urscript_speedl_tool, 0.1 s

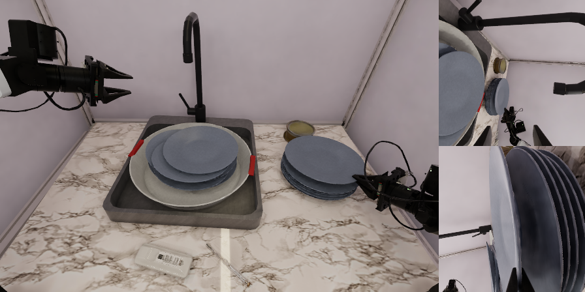R 412 475 430, -46 32 83, 16 95 -27, 3. L -235 242 533, 77 33 55, 28 -94 17, 38. Camera 563, 1 64 77, 100 -2 0

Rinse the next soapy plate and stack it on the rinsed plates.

speedl(in_tool([-0.003, 0.015, 0.000, -0.04, 0.00, 0.03]), a=5) # right
rq_move(255) # right
speedl(in_tool([0.000, 0.000, 0.000, 0.00, 0.00, 0.00]), a=5) # left
rq_move(152) # left
